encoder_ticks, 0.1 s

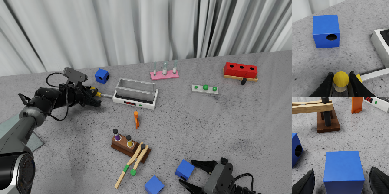R joints 42 65 0 -4 -40 0, 185 -105 30, 65 67 -34, 72 -69 1, 62. L joints -3 116 -84 -61 33 77, 531 183 39, 66 -49 -58, -59 -81 1, 17. Camera 8 50 657, 60 -8 -80, -14 -99 0
2521,2782,2051,2006,1597,2048,62,2017,3366,1097,1355,2418,2922,17

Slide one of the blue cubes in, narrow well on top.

2521,2782,2051,2006,1597,2048,62,2001,3363,1109,1368,2418,2916,0
